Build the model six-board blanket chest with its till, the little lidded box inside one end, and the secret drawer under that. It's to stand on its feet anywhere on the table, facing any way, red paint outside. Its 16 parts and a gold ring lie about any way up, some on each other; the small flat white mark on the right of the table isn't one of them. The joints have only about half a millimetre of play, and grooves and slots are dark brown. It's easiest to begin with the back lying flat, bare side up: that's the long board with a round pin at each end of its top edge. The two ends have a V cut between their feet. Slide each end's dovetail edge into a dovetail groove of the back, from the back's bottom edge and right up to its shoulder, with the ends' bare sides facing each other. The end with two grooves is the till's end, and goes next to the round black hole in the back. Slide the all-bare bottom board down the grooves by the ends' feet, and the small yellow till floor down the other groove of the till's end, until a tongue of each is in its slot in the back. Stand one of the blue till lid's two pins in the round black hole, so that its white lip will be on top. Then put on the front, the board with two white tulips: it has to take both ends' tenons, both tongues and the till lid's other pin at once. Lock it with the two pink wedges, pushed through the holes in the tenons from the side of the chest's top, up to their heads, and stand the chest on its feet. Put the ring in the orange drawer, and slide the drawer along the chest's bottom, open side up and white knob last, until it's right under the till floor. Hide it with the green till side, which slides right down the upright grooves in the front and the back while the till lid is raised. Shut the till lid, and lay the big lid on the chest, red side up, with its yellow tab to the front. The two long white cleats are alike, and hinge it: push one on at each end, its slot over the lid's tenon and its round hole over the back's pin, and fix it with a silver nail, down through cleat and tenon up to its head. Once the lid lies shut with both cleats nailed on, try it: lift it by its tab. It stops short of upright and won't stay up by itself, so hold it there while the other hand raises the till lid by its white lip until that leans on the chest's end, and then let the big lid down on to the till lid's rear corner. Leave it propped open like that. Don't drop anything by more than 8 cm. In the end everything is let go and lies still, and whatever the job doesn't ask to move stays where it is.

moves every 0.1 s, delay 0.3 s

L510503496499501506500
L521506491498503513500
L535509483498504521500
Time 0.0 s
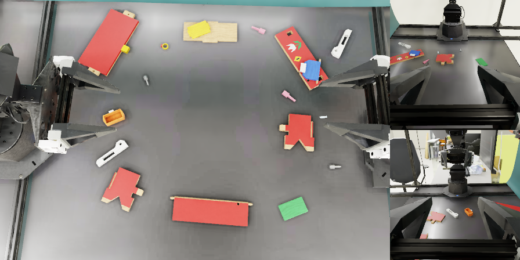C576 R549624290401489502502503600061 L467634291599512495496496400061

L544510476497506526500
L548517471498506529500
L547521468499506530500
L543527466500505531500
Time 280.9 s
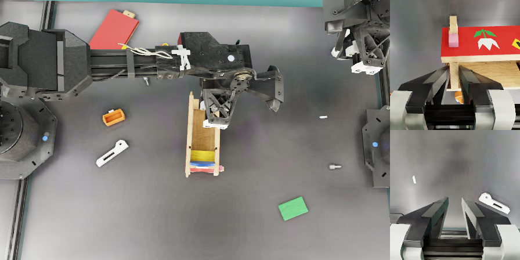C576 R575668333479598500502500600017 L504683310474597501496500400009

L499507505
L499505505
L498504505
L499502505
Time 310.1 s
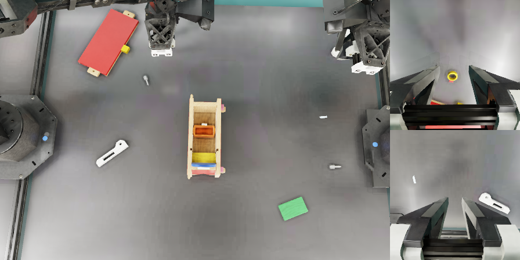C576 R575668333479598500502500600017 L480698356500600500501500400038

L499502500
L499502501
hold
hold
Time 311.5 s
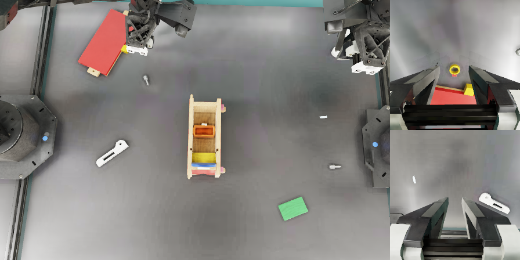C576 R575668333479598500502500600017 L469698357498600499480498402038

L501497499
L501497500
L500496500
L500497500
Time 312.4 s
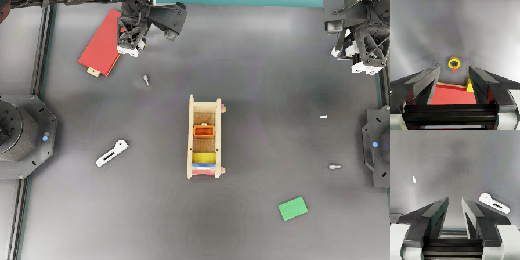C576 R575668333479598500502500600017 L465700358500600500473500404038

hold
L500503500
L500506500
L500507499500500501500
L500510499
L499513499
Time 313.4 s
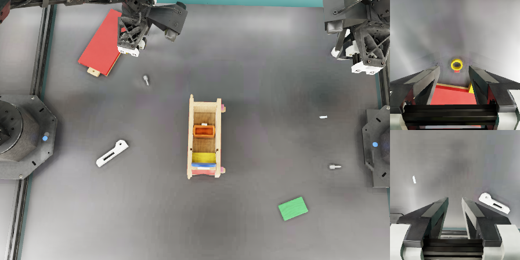C576 R575668333479598500502500600017 L466700358502600501473502404038

L498508498
L498508498499500502462
L500506498499500501462
L500503499500500501477
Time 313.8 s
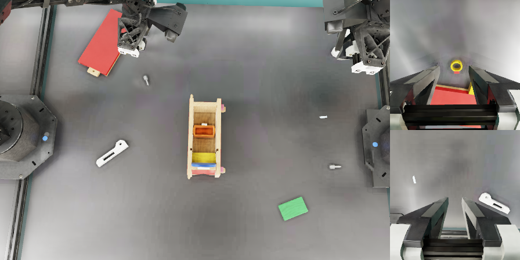C576 R575668333479598500502500600017 L466701358501600501473501404038

L499504499
L500503499
L500503498
L499503498
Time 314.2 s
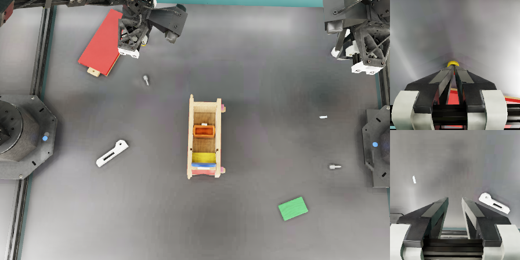C576 R575668333479598500502500600017 L465702358501600501473501404000

L499504498
L500500500500500500500
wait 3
L500497500
L500494500
L500494500500500500537
L501494500500500500537
L502494501501500499527
L502494501501500499508
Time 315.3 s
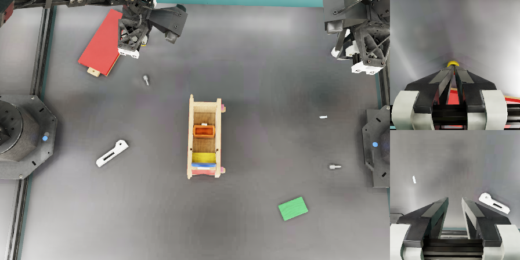C576 R575668333479598500502500600017 L465702358500600501473501404005

L503494502
L503494502
L503494502
L503494502
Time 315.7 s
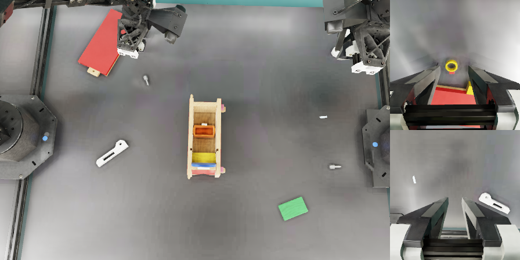C576 R575668333479598500502500600017 L465702358499600500473500404036

L502496502
L502497501
L501498500
hold
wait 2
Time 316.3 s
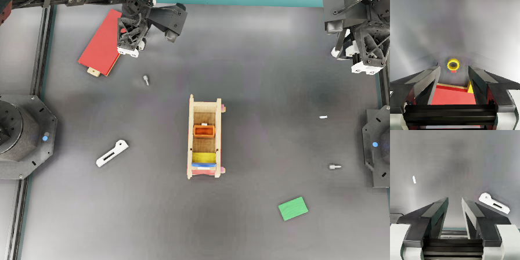C576 R575668333479598500502500600017 L465701358500600501473501404036

hold
L500503500
L501506501499499500500
L500507501
L500509500
L499513500
L498513500
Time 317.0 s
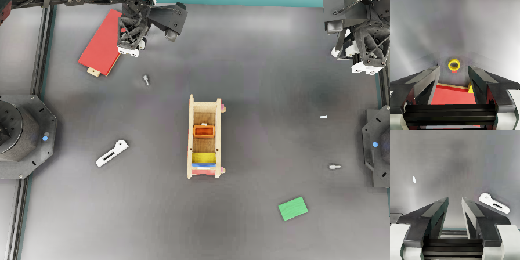C576 R575668333479598500502500600017 L465701359501600501474501404036

L497511499
L497509499
L497509498
L496509499
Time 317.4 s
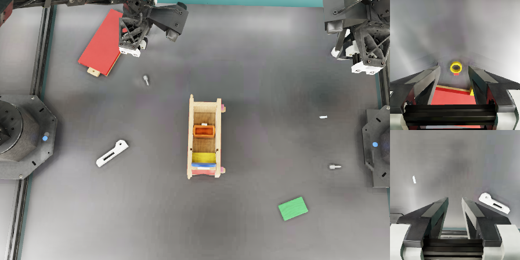C576 R575668333479598500502500600017 L466701359501600502474502403036

L496509499
L497507499
L498505499
L498503500
L498502500
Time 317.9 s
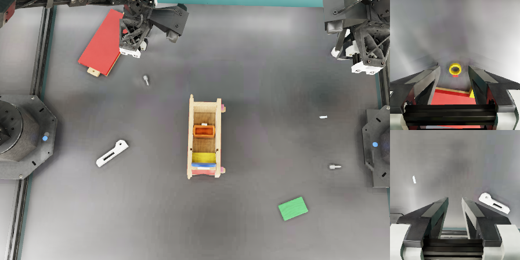C576 R575668333479598500502500600017 L466703359501600501474501403036

L498501500
L499501500500500500463
L499501500500500501463
L499500500500499501478
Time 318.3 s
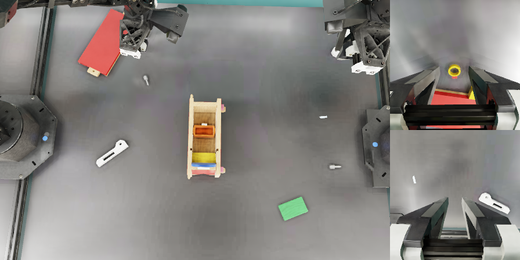C576 R575668333479598500502500600017 L466703358500600500474500403036

L498501500499500501486
L499501500499500500486
L499501500500500500486
hold
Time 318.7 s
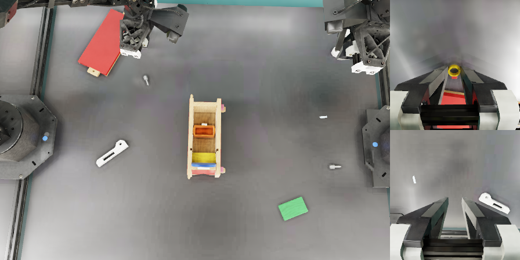C576 R575668333479598500502500600017 L466703359500600500475501403015

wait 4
L503491499
L507482497
L517475491500499500490
L528470488501498498490
L542462476502498497490
L551456469502497497490
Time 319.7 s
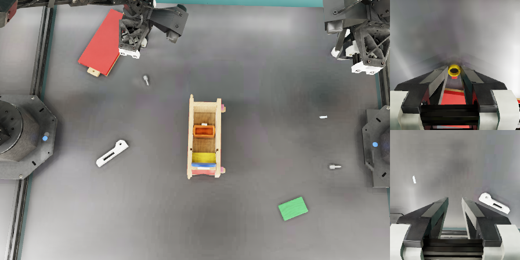C576 R575668333479598500502500600017 L465702358498600498476498403015

L556448458502497496490
L557444450502497496490
L552442443502497496490
L548441438502497496490
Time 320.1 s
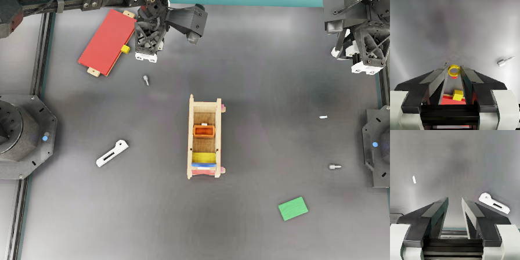C576 R575668333479598500502500600017 L477694350496600498482497402015

L541448434501496496490
L536454431501496495490
L530471430501496496490
L525485430500497496490
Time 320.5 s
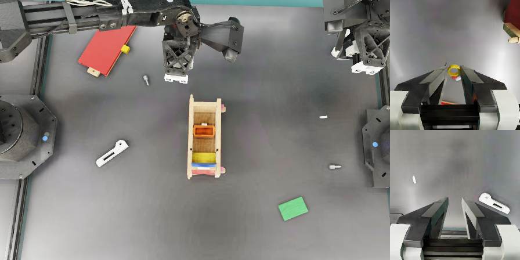C576 R575668333479598500502500600017 L493679330496600499489498401015

L519501439500498497490
L515512448500498497490
L511515468500499497490
L506516482
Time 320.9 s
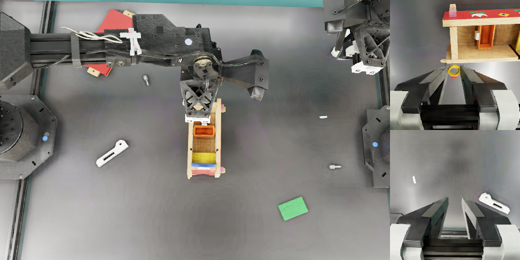C576 R575668333479598500502500600017 L501673307497600500495499400015

L502509492
L502502496
L501497496
L501496497
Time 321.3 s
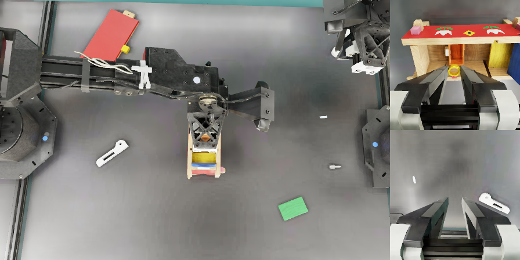C576 R575668333479598500502500600017 L504679297499600500496500400015

L501495496
L501495496
L502495497
L502495496
L501496498
